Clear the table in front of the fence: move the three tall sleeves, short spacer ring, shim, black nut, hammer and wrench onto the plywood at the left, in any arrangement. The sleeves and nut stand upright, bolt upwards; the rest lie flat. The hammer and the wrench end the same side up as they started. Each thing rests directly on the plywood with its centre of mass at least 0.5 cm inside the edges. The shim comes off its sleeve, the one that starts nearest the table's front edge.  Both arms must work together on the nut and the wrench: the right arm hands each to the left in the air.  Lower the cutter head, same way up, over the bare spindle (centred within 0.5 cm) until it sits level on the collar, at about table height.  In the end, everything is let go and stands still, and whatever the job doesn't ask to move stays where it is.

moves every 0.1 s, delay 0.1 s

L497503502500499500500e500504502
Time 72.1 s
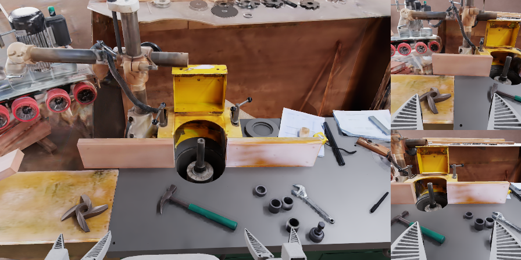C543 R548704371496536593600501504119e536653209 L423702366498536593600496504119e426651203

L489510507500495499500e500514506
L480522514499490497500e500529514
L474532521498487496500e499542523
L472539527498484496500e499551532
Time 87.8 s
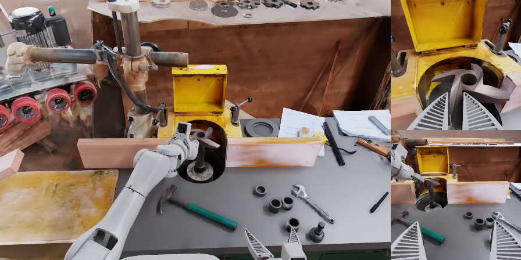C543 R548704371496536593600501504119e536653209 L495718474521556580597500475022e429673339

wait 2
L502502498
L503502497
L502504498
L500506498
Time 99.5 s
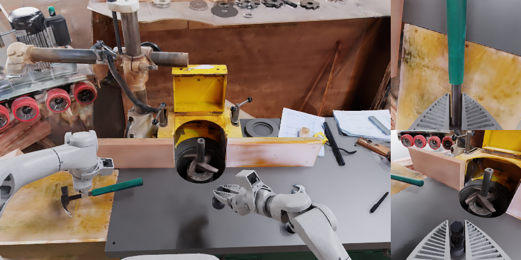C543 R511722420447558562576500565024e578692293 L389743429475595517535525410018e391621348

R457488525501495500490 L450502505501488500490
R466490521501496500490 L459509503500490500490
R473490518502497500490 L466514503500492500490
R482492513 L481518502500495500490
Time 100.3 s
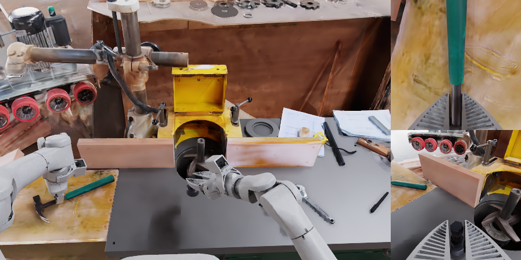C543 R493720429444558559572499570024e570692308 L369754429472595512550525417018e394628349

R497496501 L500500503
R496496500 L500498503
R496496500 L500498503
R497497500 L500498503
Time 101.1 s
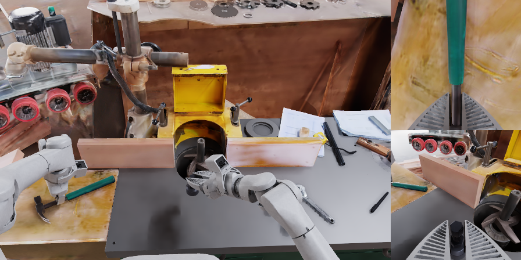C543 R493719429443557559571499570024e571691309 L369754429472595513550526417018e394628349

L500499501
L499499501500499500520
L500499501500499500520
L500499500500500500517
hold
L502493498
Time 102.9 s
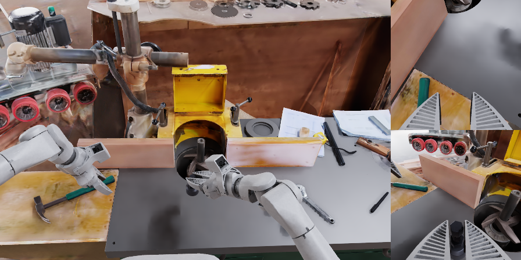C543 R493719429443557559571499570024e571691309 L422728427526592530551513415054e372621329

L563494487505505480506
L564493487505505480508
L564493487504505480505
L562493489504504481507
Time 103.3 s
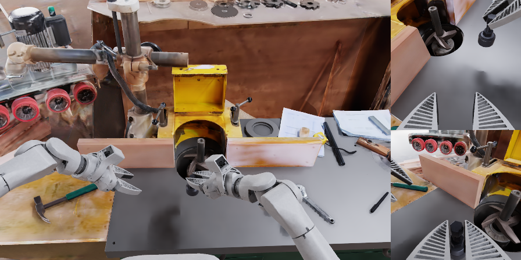C543 R493719429443557559571499570024e571691309 L452722425556575536548506412064e369628324

L559493489504504481505
L553496489503504483506e504527499
L546499491503503486505e506528501
L537507490501503489505
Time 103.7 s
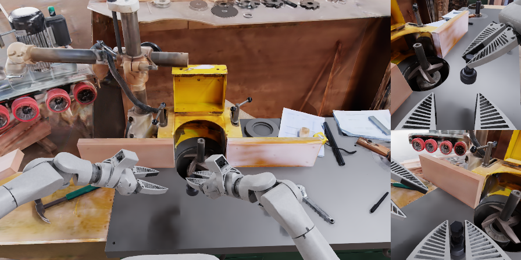C543 R493719429443557559571499570024e571691309 L471718424572559537545503411071e370635323

L530508492501503491500
L518508496501501494500
L510511496500501497500
L503509498
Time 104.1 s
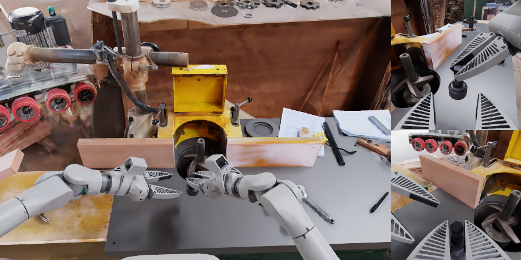C543 R493719429443557559571499570024e571691309 L481721422578550537542500409074e372642325

L502504497
L502502497
L501502497
L501501498
L501501498
L501501498
L501501498
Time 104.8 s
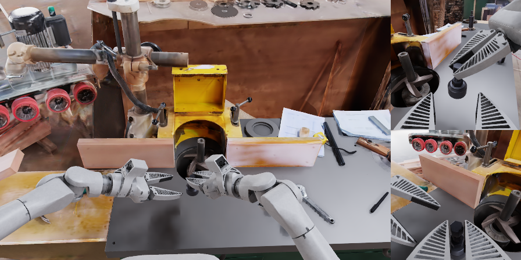C543 R493719429443557559571499570024e571691309 L481722422579550537542500409074e373643325

hold
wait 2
L506503502
L512506505
L519510509
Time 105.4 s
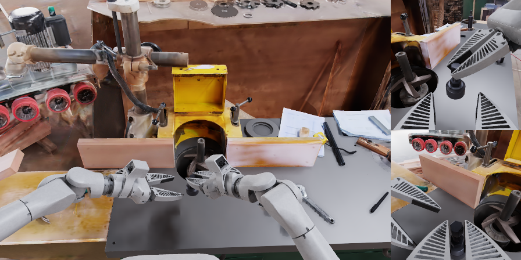C543 R493719429443557559571499570024e571691309 L484724422579550536541500409074e375644327

L524512512
L524511512
L521511511
L516509510
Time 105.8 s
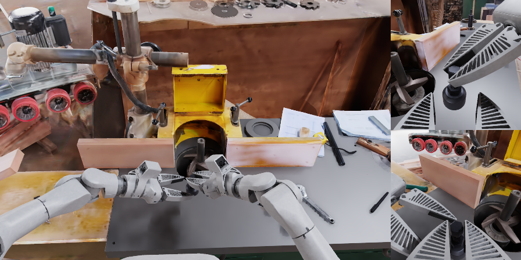C543 R493719429443557559571499570024e571691309 L493729426579550536541500409074e381649331

L513507509
L509504507
L506503506
L502501505501500500460
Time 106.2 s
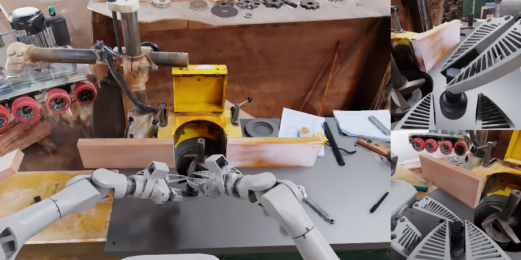C543 R493719429443557559571499570024e571691309 L497731427579550536541499409074e384651334

L500499504501500500460
L499499503501500500479
L500499501500500500484
L500498501500500500484
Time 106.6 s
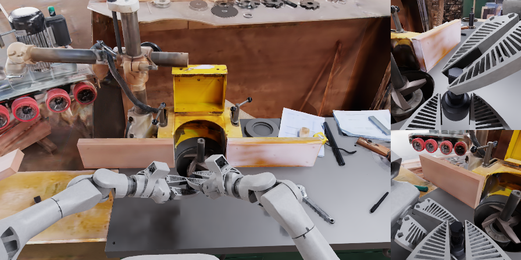C543 R493719429443557559571499570024e571691309 L497732428579549536542500409050e385651335

L500499501500500500484
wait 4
R500500500500499500523
R500500500500499500523
R500500500500500500520
hold
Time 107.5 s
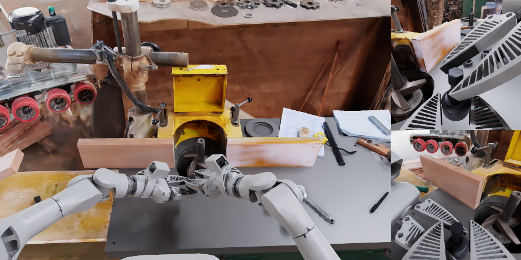C543 R493718430442557559571499570043e572691309 L497732428579550536541500409049e385651335

R503494496
R507487493
R519480488498500499500
R527477483497500499500e521489502
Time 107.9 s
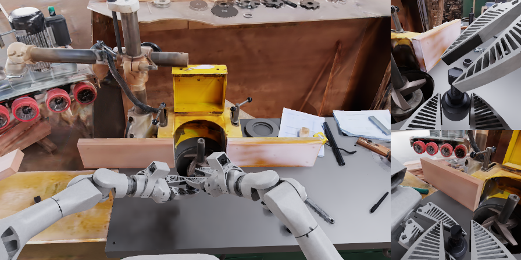C543 R494713428442557559571499570045e573690309 L497732428579550536541500409049e385651335

R544487485495502496500 L499491500
R559500487493503494500 L497484500
R565514490492502493500e539475493 L482479500501496499490
R565525493491502493500e540472491 L468479498501493500490
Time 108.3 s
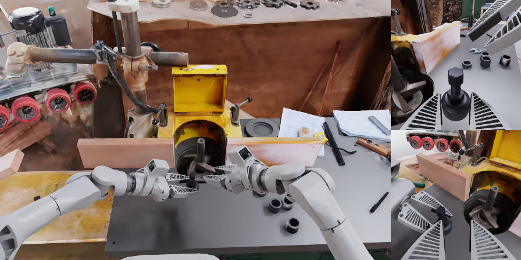C543 R515710423447565555572501569045e585683309 L495726429579549538543500410049e381648332

R568526498492503493500 L450492493499490501490
R567525499493504493500 L438502491499487501490
R566525499492504493496 L432510491499486501490
R567525499492503493500e524471498 L433511489500487500490
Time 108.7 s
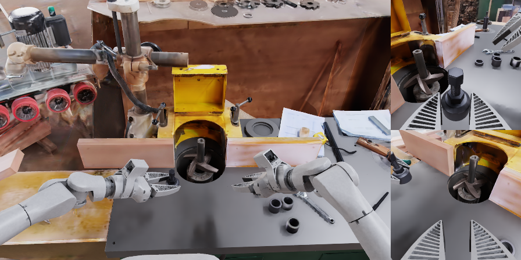C543 R541721422455575548575502566043e597672308 L473723426571549550557500418049e370642319

R567523501493503493500e521472500 L432511490500487500490e478488460
R568520502493503493500 L432511490499486500490e482486463
R568520502493503493500 L433518484498486500490
R568518504494503493500 L433516485499487501490
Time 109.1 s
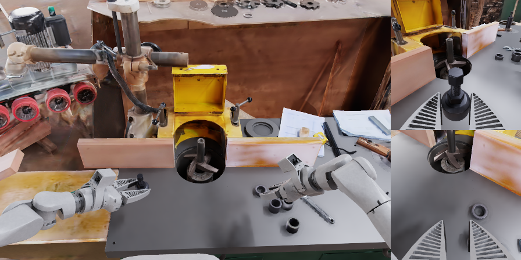C543 R566732421464585539577503563041e603664309 L446727422561549562572499431049e363636306

R567517504494503493500 L433509490500487500490
R566516505494503493500 L434510489499487500490
R562514506495503494495 L432510490500486501490
R558512507495503494495 L427525478497485500490e498501464
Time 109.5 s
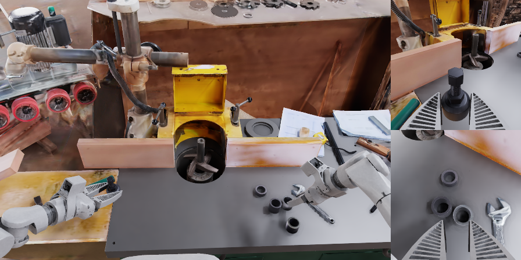C543 R592743421474592531580502560038e603660315 L424723423550545574582502443049e361631296

R549511506496502495500 L416538468494483500490e498503462
R541507507497502496500 L407536469495481500490e498500464
R533507505497502497500 L401536468495480500490e497502463
R526505505498501498500 L397536467495479500490e496509458
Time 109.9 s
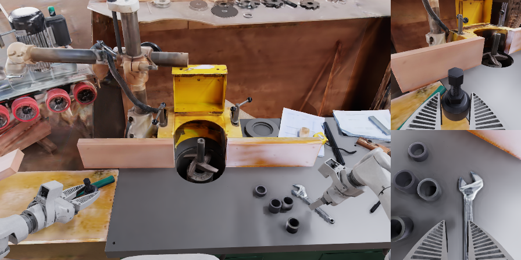C543 R610749422481595525582501558035e600659322 L402726419538546581590501457049e361632286

R517503505 L400536467495480500490e496516457
R512502504499500499500 L418539466494483499490
R506501501 L434523479496486499490
R502498503 L435510489499486500490e501519475
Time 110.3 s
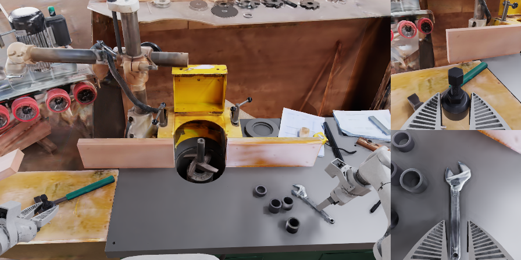C543 R616750423483596523582501557035e597659327 L367735410517549586598500481049e360637274

L435512488499487500490e503522476
Re504497497 L435510490500486499490
Re505496497 L436505494501487500490
R502496503 L438505494500487500490
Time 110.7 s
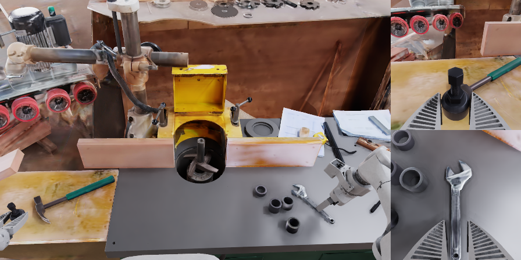C543 R615750423483596523582501557035e597658327 L344740405503550587600499497049e361642268

L446507495500489500490
L452510496501490500490e504517501
L462513498501492500490e505521504
R499501499 L470516499501493500490
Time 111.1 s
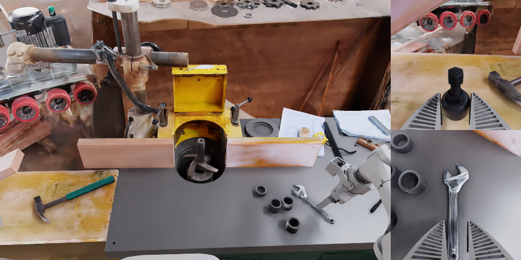C543 R616750423483596523582500557035e597658327 L321746401488550586599500514049e363648269

L481516501501496500490
L489513503
Re504496497 L494507505
Re504496497 L497504505
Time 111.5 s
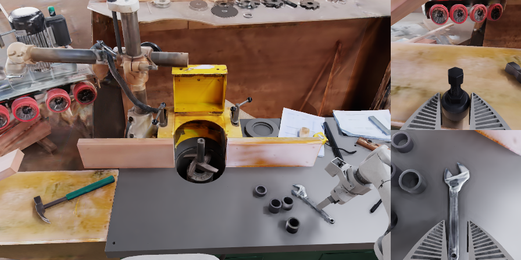C543 R615751422483596523582501558035e598657327 L316754399486551585599499517049e364654272

R502496503 L499500504
L499498503
R500502498 L499497502
R500502498 L500498501
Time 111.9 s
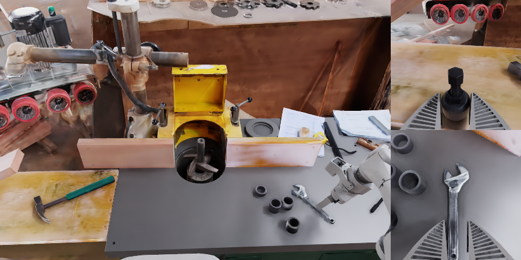C543 R616749424483596524582500557035e598656327 L316754400485550585598499517049e365656273

R500502498 L500498501
L500498501
hold
hold
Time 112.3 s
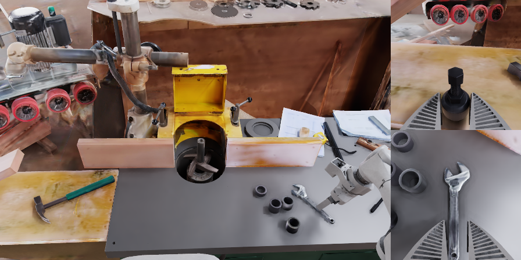C543 R616750423483596523582501557035e598656327 L316754400485550586599499517049e365656273

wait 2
R499502500
R499504500
R498506499
R497508498
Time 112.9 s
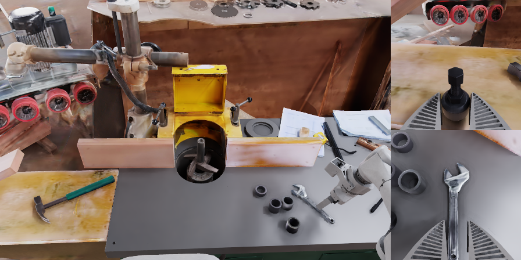C543 R615750424483596524582500558035e598657327 L316754400485550586599499517049e365656273

R498508497
R498507497
R498508497
R498508498
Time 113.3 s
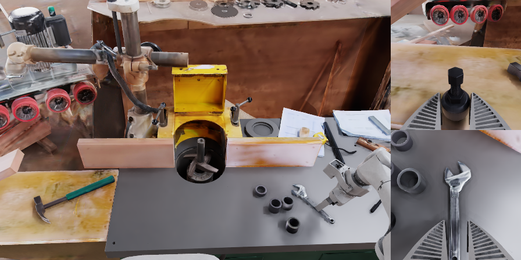C543 R615752423483596524582500558035e598657327 L316754400485550586599499517049e365656273

R498508498
R499506498
R499506498
R499507499
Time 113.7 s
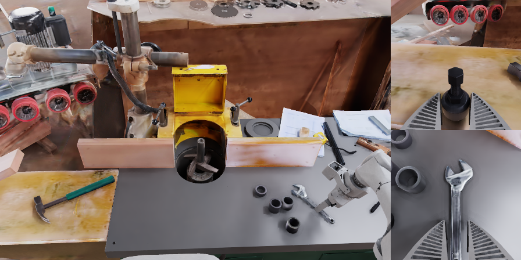C543 R614754423483596524582500558035e597658327 L316754400485550586599499517049e365656273

R499506499
R500505498e502499498
R500505498e503498498
R502499502
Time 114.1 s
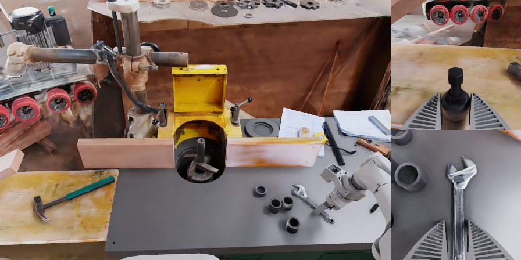C543 R614757423483596523582501558035e597658327 L316754400485550586599499517049e365656273

R502500501
hold
R501501500
R500502500
